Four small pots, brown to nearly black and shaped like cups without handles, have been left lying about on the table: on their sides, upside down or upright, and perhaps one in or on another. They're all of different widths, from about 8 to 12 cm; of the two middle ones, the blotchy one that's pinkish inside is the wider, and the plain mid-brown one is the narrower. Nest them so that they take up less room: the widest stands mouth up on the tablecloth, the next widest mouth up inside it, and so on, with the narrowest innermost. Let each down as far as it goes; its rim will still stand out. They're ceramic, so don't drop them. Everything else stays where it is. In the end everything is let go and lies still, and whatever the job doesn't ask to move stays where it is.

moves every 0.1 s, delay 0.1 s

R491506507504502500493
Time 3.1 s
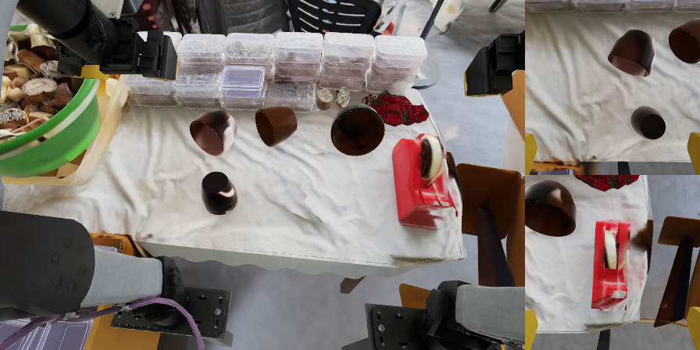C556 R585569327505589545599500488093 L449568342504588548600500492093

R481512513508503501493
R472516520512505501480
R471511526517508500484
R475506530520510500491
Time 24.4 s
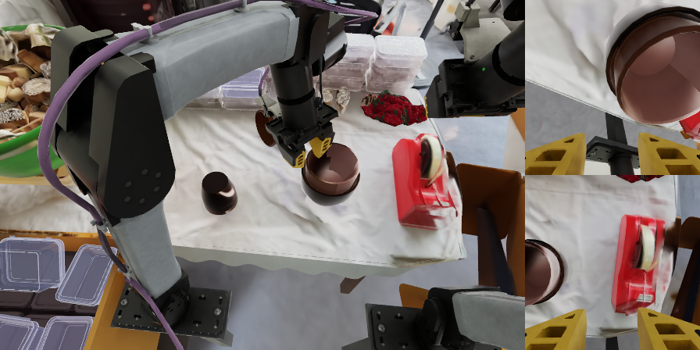C556 R567578329507589544600494496028 L517604327521597486585489551029

R481506520501492485507 L456475502510499501500
R481505520501492485507 L455479500510500503500
R481504521501492484500 L454482501509500503500
R480504521502492484500 L453484501510500504500
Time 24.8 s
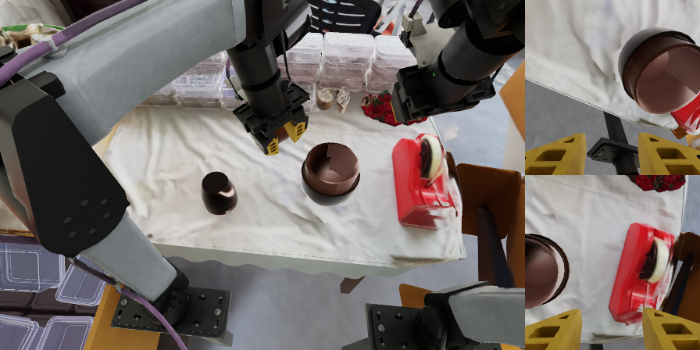C556 R558581334513589543598481510034 L505594328524597497584481551029

R480504520502492484500 L453485502510500505500
R480505519502491484500 L453485501511500506500
R480504520501491483506 L453486502510501507500
R479505520501490483506 L452487502511501507500
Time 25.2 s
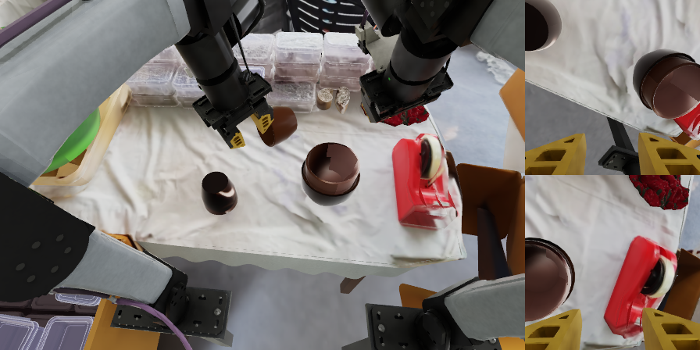C556 R549584339520587544593468520036 L491588328523597508582476551029

R479505519501489482500 L452488502510501508500
R479506517500489482500 L451489501510501509500
R478505516500489482500 L452489501510501510500
R477505517500488482500 L452490501509501510500
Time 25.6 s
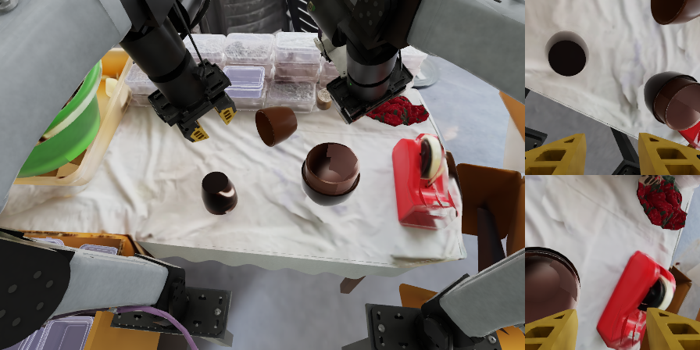C556 R540586344527585546584456531040 L477583328519596519582474551029

R478506515499488482506 L452490501509501511500
R478507513499488481506 L451491502508501512500
R478507513499488481500 L452491502508501512500
R478508512498488480500 L452490502508501513500
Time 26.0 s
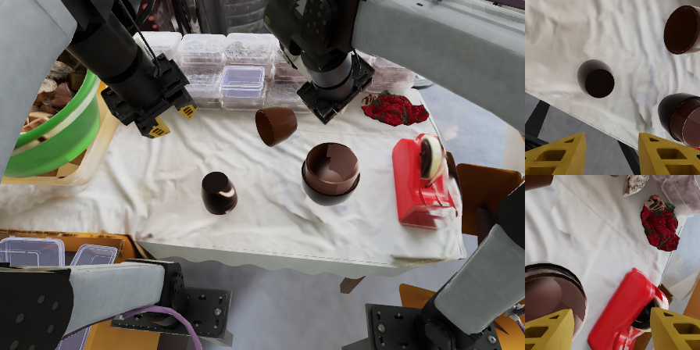C556 R530589349532581549573446542045 L462579328511595529582475551029

R478508512498488480500 L452489503508501514500
R478508512498488480500 L452488503507501514500
R478509510498488479500 L451487505507501515500
R478510510498488479500 L451485506507501515500
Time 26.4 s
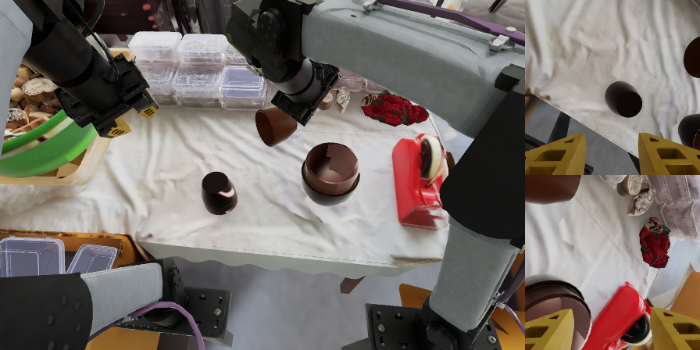C556 R519592354537576553557436552045 L446578327500594534583481553029

R478511510498487479500 L451482508508501516500
R477513511497487478500 L450480509508501517500
R476513513497486478500 L449480510508500518500
R478513512497487479500 L452482510507500517500
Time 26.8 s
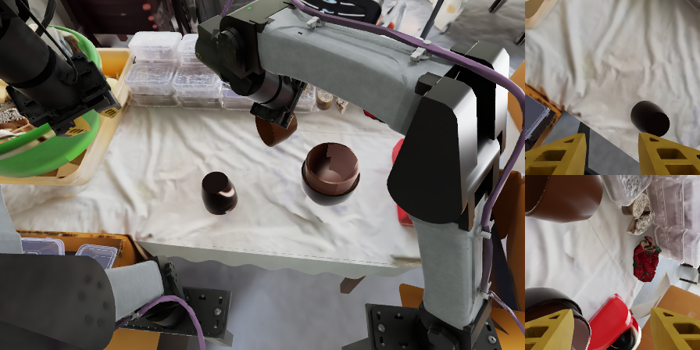C556 R509596358541571557540430559045 L432574327488592538583488555029

R478517513497486477500 L455484511505500516500
R476519515497486476500 L457484511504500515500
R480517513498487478500 L464486511504500513500
R481522514497487477500 L474488510504501511500
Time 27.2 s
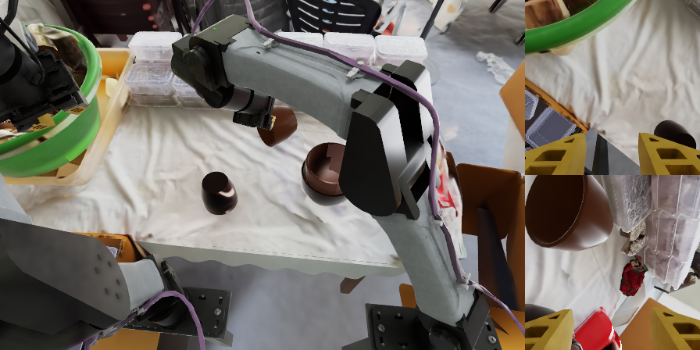C556 R499602363543566561522426564045 L421572327478589540583496556029

R483524516497486477500 L484489510503501508500
R483522518498487479500 L488491509503501506500
R485525519498488479500 L489491508503500505500
R486525519498488480500 L489492508503499505500
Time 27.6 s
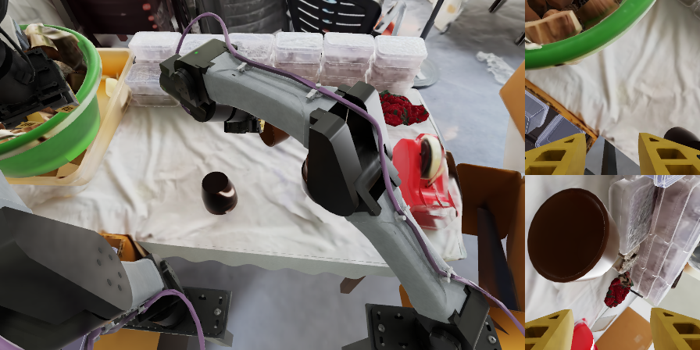C556 R493609368546561564503427568045 L420572328476588540584498554029

R488523519499489482500 L489492508503499505500
R491521515499490483500 L491493507503499504500
R494513510499493487500 L493495505502499503500
R495510510500494489500 L496497502
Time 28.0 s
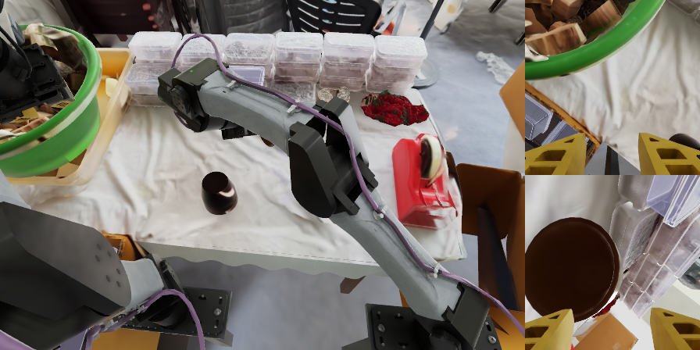C556 R489616373546558567490428569045 L418570329473587542584500555029

R497509509500495490500 L498499501
R499512508500496489500
R499514508500496490500
R500515508500497490500
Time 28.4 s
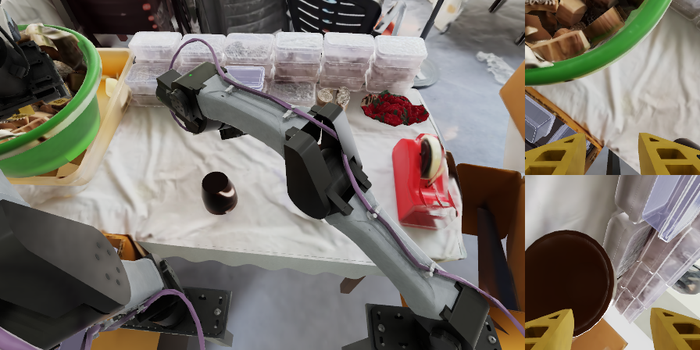C556 R487617375545556569484429568045 L417570330471586543583500555029

R501514507500497490500
R501514507499497490500
R501514506499498491500
R501510505500498492500
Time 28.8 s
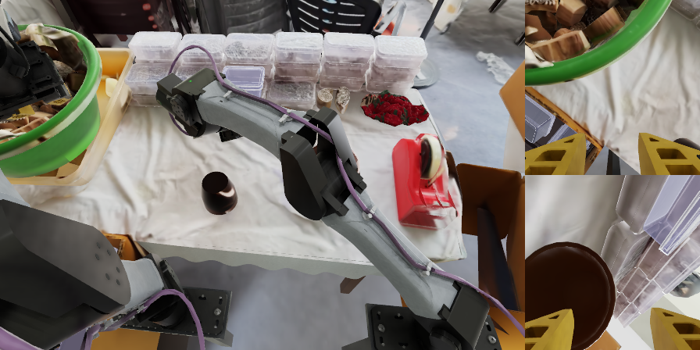C556 R486620377545555571479429568045 L417570330471586543583500555029

R503508502500499492500
R505507500500499492500
R505507500500500493500
R506507500499500493500
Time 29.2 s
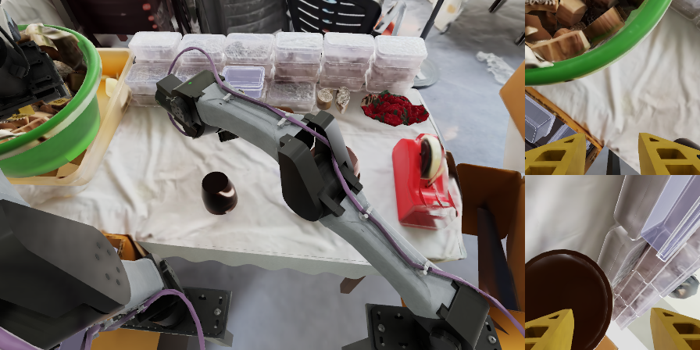C556 R485621377544554571478430567045 L417570330471586543583500555029

R506504500500500494500
R505505500499500494500
R503506499499500495500
R502505499499500497500
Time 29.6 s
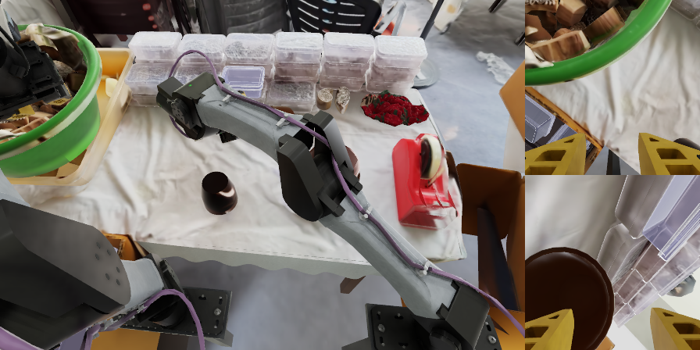C556 R486621378546552572475430567045 L417570330471586543583500555029

R502503499
R501499500
hold
R499497500
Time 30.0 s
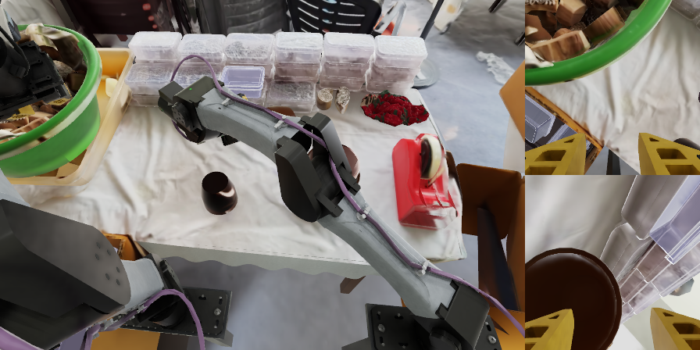C556 R486623377548552571473432568045 L417570330471586543583500555029

R499497500
R499497500
R500497500
R500498500
R499498500
R499498500
R501497502500501504505
R503497505499502507505
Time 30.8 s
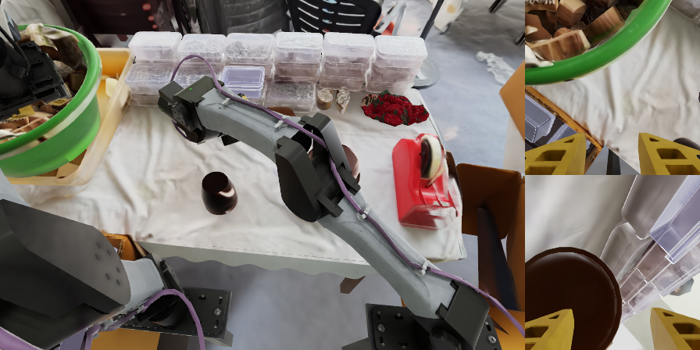C556 R486622377548552571473432568046 L417570330472586542583500555029

R503497504498502508500
R505495506498503511500
R506494507498503513500
R504492506498503512500
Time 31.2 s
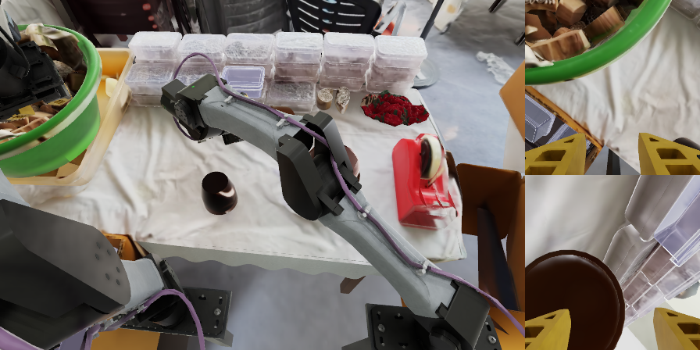C556 R488624378547556569477433570049 L417570330472586542583500555029

R501490504500502510500
R498487502501501508500
R497489500501501507500
R498489500501501506500
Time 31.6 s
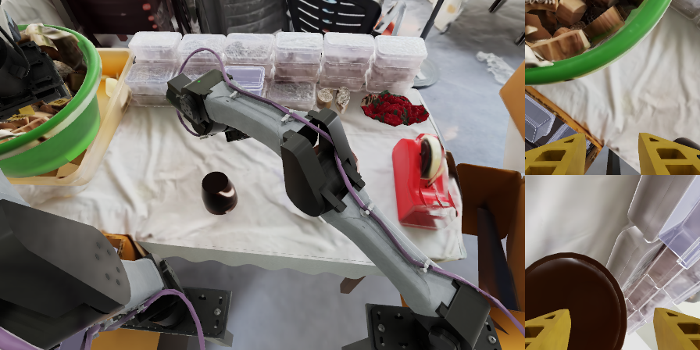C556 R489624379545558567480433571049 L417570330472586542583500555029

R498488500501501506500
R498488501501501505500
R499488501501500504500
R500491501
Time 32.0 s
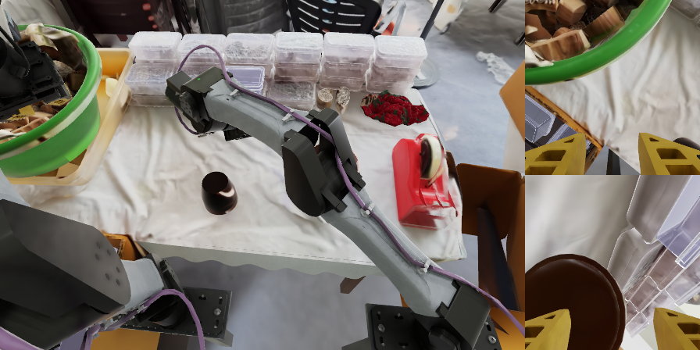C556 R488622379543560568484431571049 L417570330472586542583500555029

R502499500
R502506501
R502509501
R501508500
